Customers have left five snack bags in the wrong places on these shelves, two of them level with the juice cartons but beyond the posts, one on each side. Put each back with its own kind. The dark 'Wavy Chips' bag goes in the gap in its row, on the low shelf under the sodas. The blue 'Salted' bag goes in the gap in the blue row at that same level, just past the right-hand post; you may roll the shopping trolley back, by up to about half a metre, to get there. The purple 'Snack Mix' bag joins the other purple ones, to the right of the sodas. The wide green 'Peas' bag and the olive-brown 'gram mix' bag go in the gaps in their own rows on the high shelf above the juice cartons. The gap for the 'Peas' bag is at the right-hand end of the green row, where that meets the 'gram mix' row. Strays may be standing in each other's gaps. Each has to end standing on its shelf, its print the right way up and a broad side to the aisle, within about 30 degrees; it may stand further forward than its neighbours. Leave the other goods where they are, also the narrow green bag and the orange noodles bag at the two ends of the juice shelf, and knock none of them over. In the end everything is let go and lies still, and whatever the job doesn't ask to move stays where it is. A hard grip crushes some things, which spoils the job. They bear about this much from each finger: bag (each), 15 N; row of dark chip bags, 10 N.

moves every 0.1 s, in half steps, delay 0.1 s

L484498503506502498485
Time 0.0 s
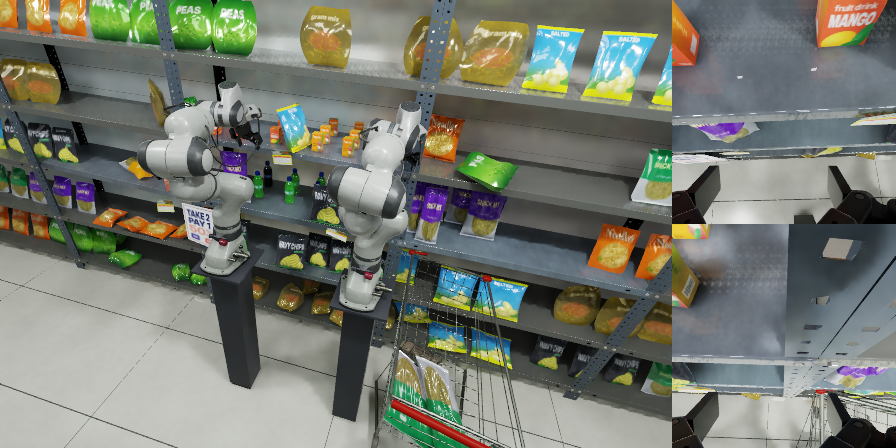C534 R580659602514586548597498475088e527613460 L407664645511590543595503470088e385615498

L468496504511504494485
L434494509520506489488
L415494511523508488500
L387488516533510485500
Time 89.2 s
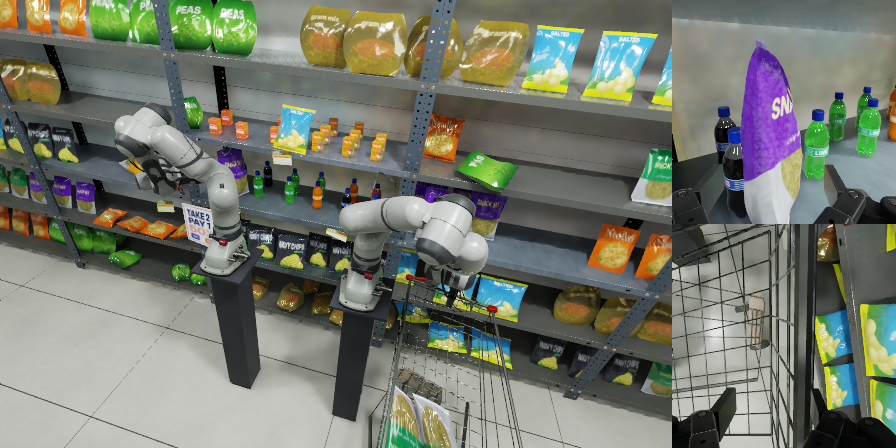C534 R646782526509598519545479587064e586637455 L346714672573514567568499426083e335614554

R483502436
R483502434
R483502436
R484504438
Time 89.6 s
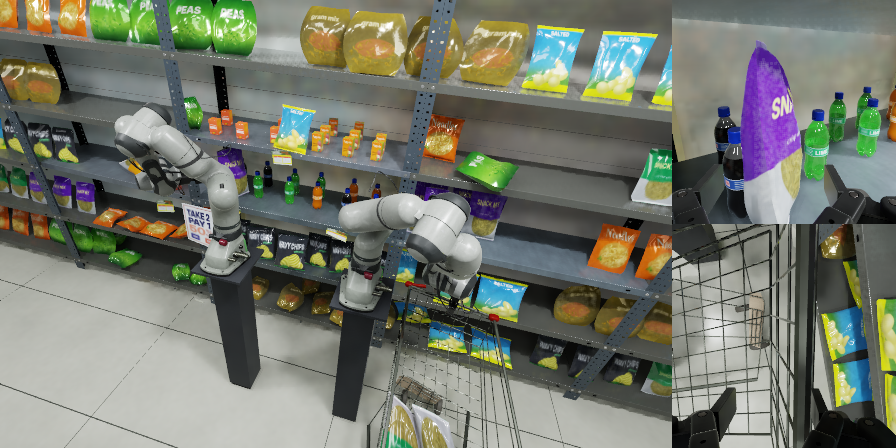C534 R644782514509598519545479587064e579635453 L346714672573514567568499426083e335614554

R484504444e463498485
R485504448e465500484
R484502452
R488502456
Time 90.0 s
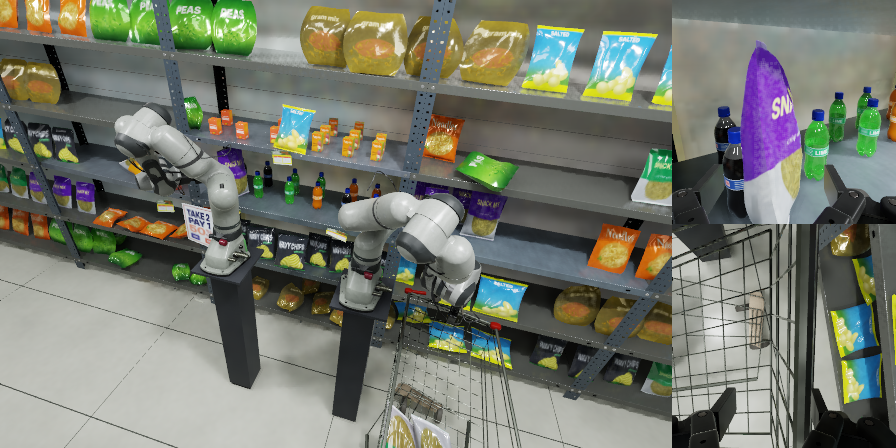C534 R642782503509598519545479587064e573634450 L346714672573514567568499426083e335614554

R488502458
R489502459
R490502463
R491502465
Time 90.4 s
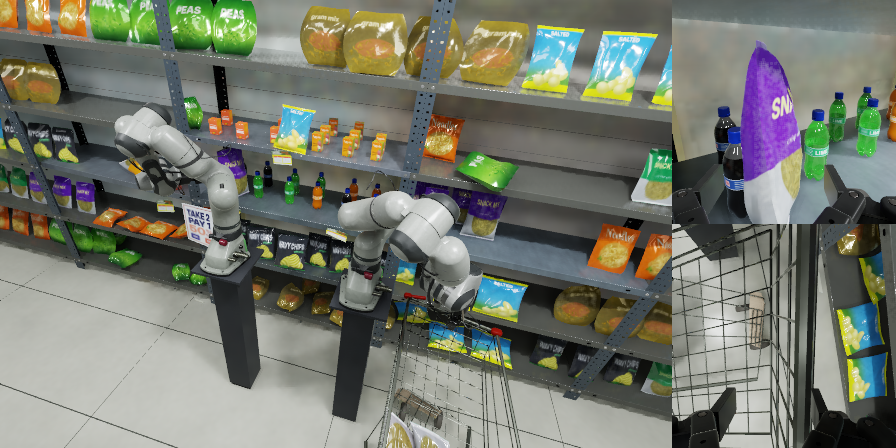C534 R640782495509598519545479587064e569633449 L346714672573514567568499426083e335614554

R491504467
R493504471
R493504471
R493502471
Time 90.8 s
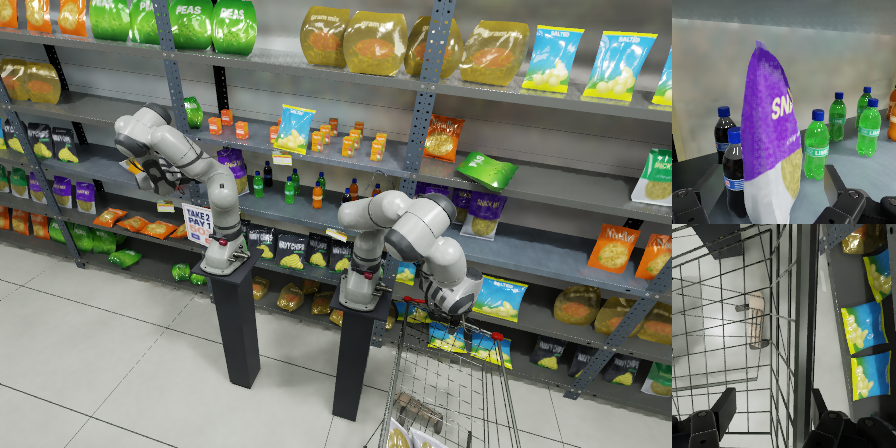C534 R639782490509598519545479587064e566632448 L346714672573514567568499426083e335614554

R493490477
R493480484
R492460488
R491448492
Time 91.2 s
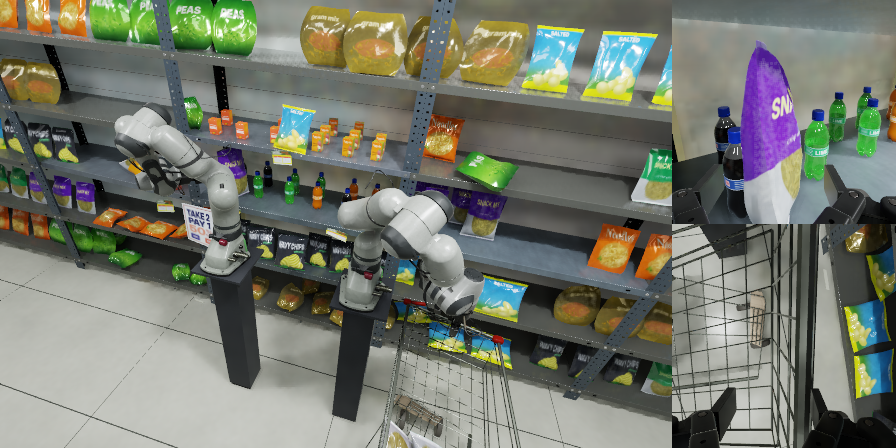C534 R638779486509598519545479587064e562629449 L346714672573514567568499426083e335614554

R491450492
R490460495e463474510
R494482500e477494499
R496496499
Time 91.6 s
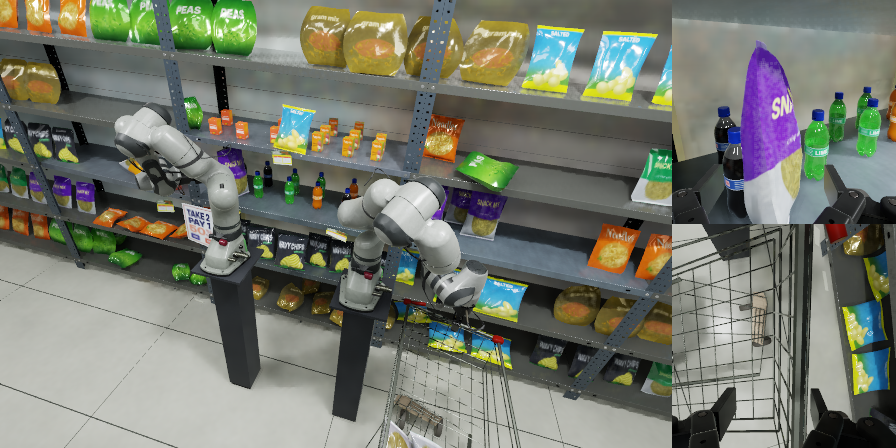C534 R637770485509598518545480587064e557622452 L346714672573514567568499426083e335614554

R499504503
R501502504
hold
hold
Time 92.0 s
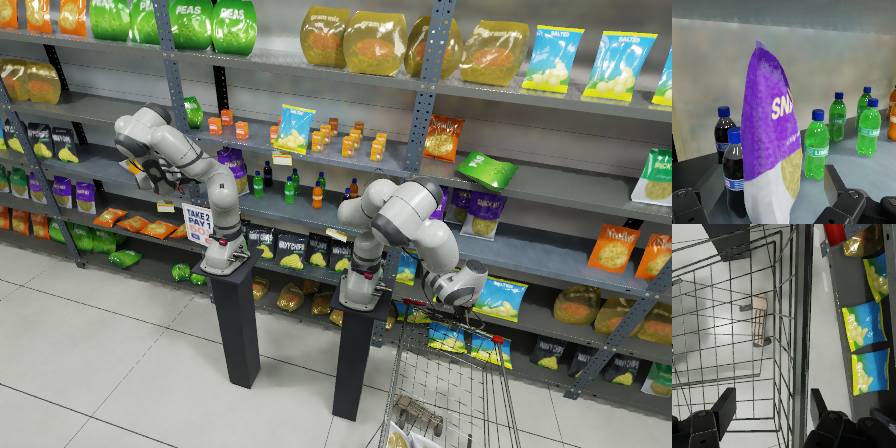C534 R637770485509598519545480587064e555622452 L346714672573514567568499426083e335614554

hold
R499488504
R496472508501500502500
R490458528499502509500
R484454547499504515500
R478448587499506521500
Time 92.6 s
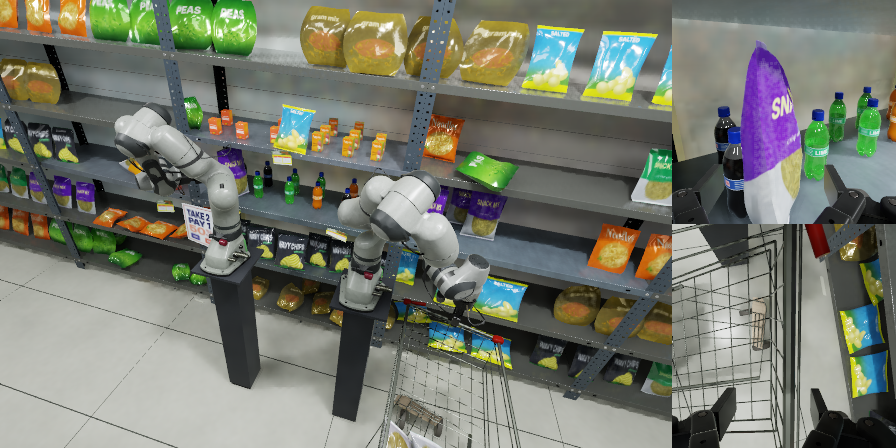C534 R636765488505598519547481586064e555618455 L346714672573514567568499426083e335614554

R473442605498506526500
R456430617497504528519
R449424615497504528519
R437418609498502526517
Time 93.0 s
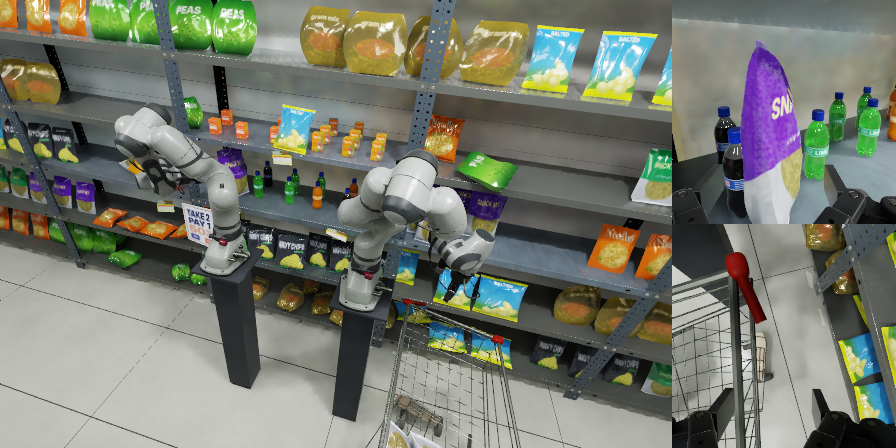C534 R630753511488598518552491585071e557609463 L346714672573514567568499426083e335614554

R431416605499500523506e462488506
R425414598501498521500e453504486
R422412597502498520500
R416412591504498518500
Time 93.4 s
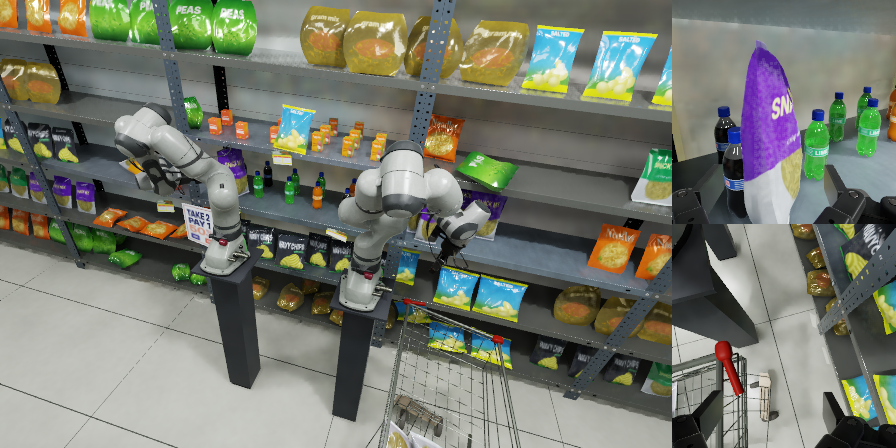C534 R616736533472594518552500585083e551606466 L346714672573514567568499426083e335614554

R413412589502496518500
R410412584503496516500
R411410582503496516500
R406410579505496515500
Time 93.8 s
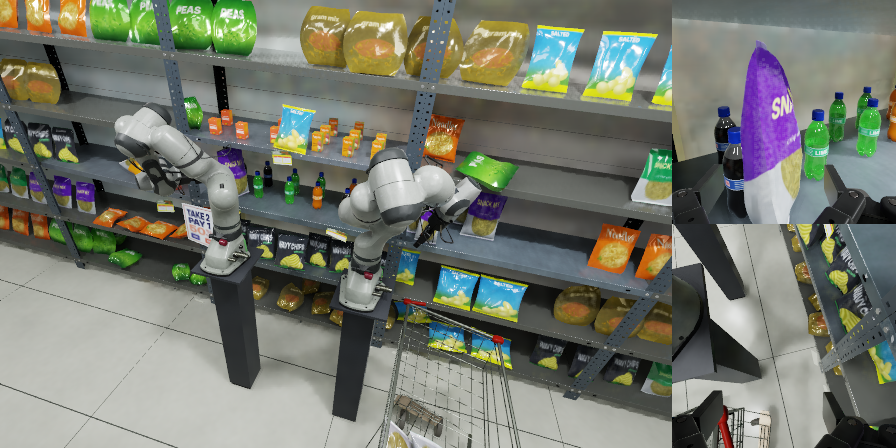C534 R598717552460590519549503587083e547611460 L346714672573514567568499426083e335614554

R403412578505494515500
R403414576504496513500
R402414574504496513500
R400414573506496513500e536526482
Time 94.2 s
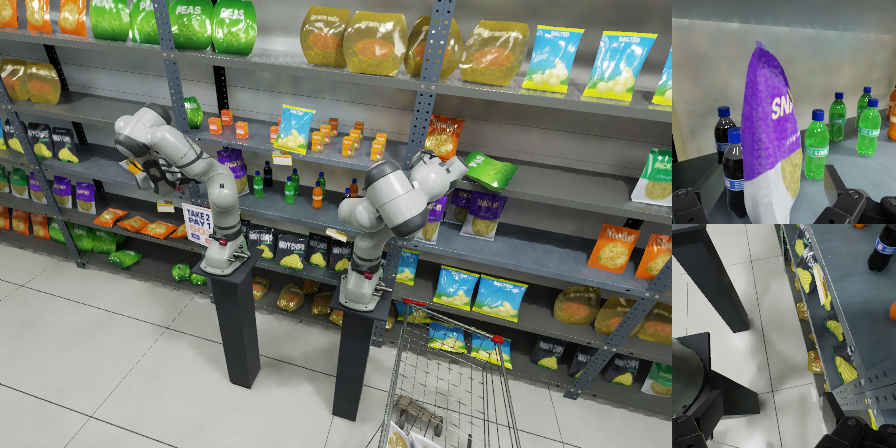C534 R579699568450584521545504589083e548616455 L346714672573514567568499426083e335614554

R401414570506498513500e544522488
R398412569506498511500
R398414569504498511500
R397416571504500511500
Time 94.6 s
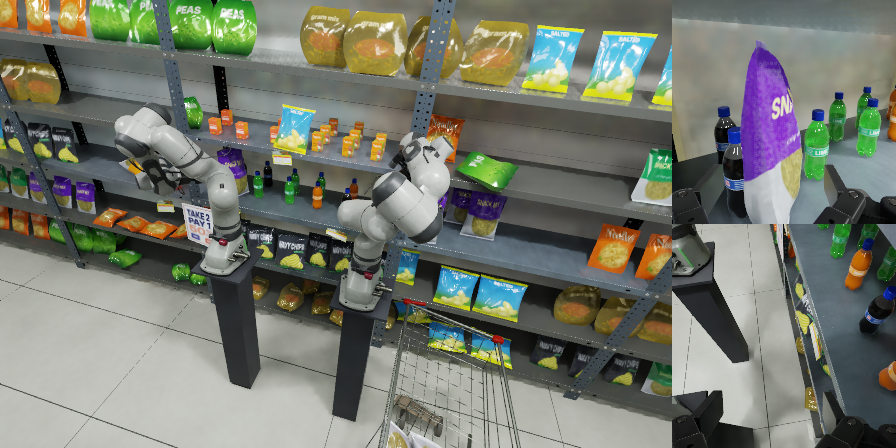C534 R558680583442578524542503591083e557620454 L346714672573514567568499426083e335614554

R397418571506502513500
R397420571506504513500
R397422571504504511500
R396424574502504512500
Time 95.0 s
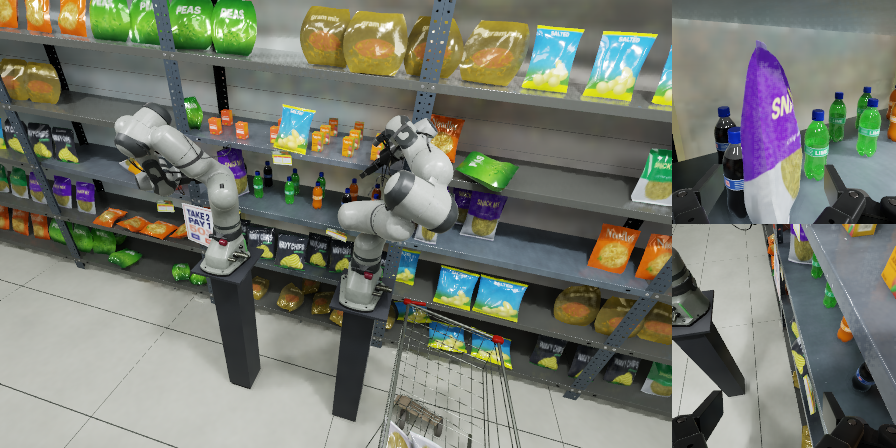C534 R536662597435571529543503590083e567617459 L346714672573514567568499426083e335614554

R393424577502506514500
R393428579501510516500
R396432580500512519500
R400438585497516522500
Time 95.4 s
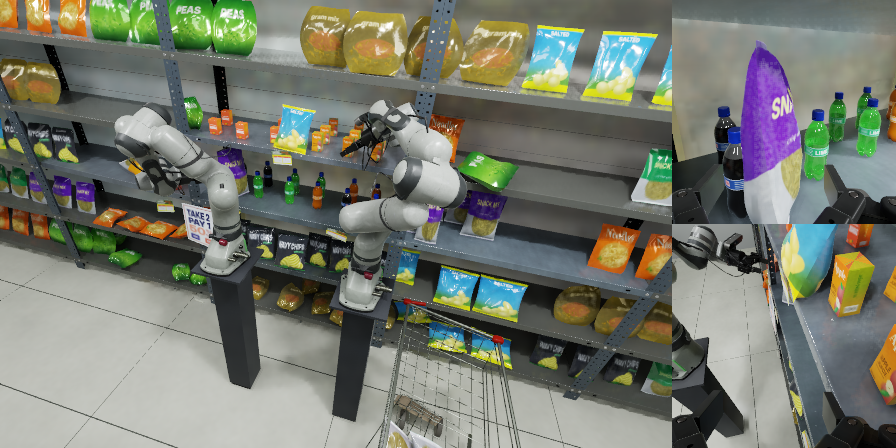C534 R514646612429562533547506588083e573608472 L346714672573514567568499426083e335614554

R403446589493518523500
R419462581491520524500
R434472574489520525500
R457488560488518521500
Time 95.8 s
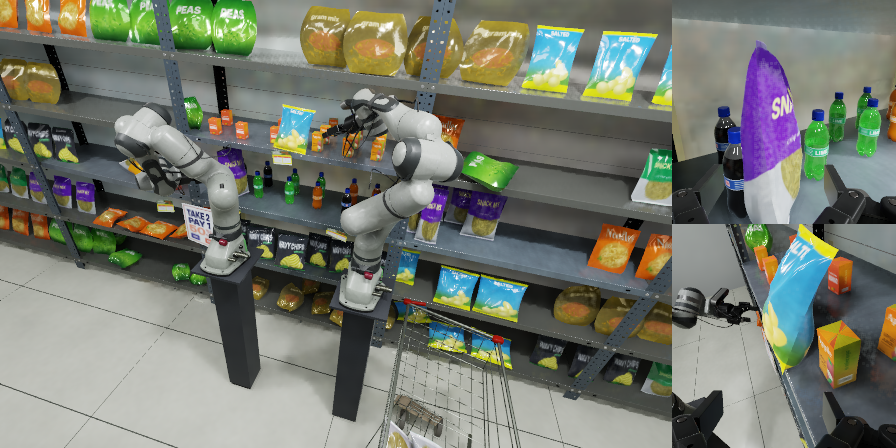C534 R495635629424551540556519581083e572598487 L346714672573514567568499426083e335614554

R467494549487514519500
R480500536488512514500
R488504527491508511500
R492506520494506508500
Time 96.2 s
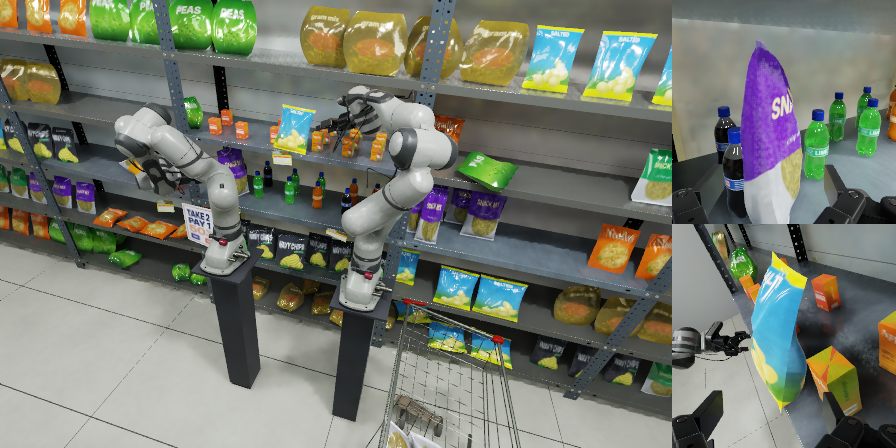C534 R489633638422545544560533573083e570594496 L346714672573514567568499426083e335614554

R492506521494506508500
R496506514497504503500
R498506507
R501504502
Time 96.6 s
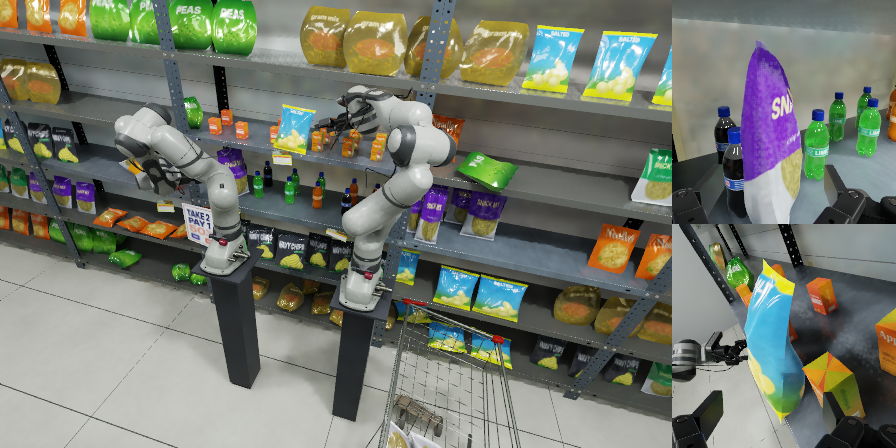C534 R488633641421543545560538570083e570593499 L346714672573514567568499426083e335614554

R502506499
R502506499
R502506499
hold
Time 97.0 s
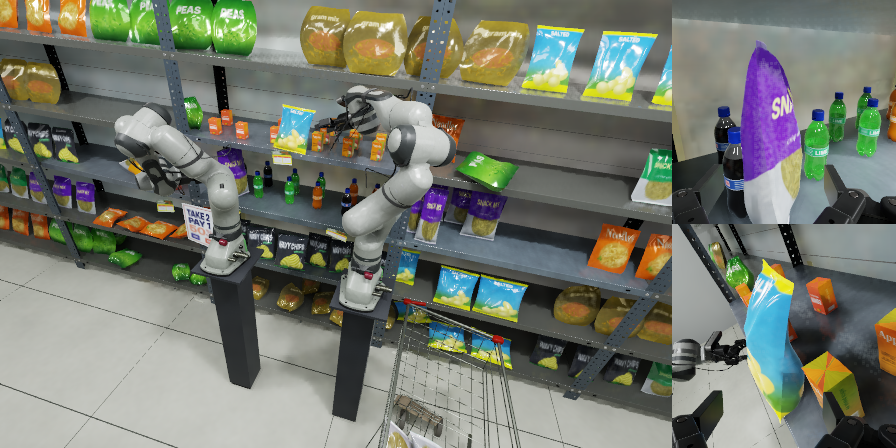C534 R488634641422543545561538570083e570593499 L346714672573514567568499426083e335614554

hold
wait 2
R487500511500496500500
R473498521500494500500
R454496538500488500500
